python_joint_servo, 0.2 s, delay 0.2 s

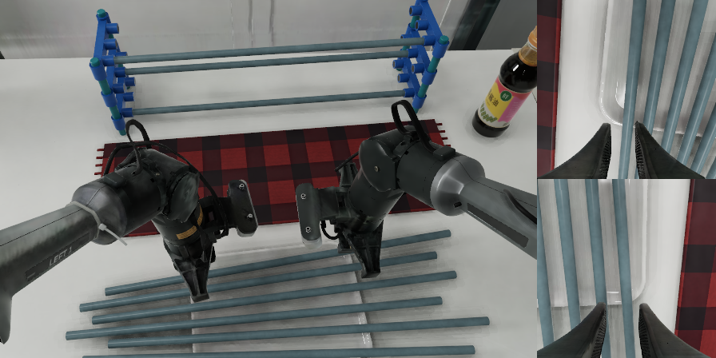R joints 28 106 -69 7 54 -71, 308 -116 86, 4 10 -99, 100 7 4, 25. L joints -34 103 -66 -5 52 44, 285 96 80, 5 -7 -100, -97 -22 -3, 19. Camera 11 12 717, 54 -3 -84, -3 -100 1
right.servo_j([0.489, 1.850, -1.201, 0.119, 0.937, -1.237])
right.gripper.move(0.025)
left.servo_j([-0.587, 1.800, -1.149, -0.082, 0.910, 0.762])
left.gripper.move(0.019)

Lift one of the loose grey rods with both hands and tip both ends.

right.servo_j([0.517, 1.939, -1.283, 0.085, 1.002, -1.271])
left.servo_j([-0.611, 1.878, -1.217, -0.081, 0.962, 0.796])
left.gripper.move(0.018)
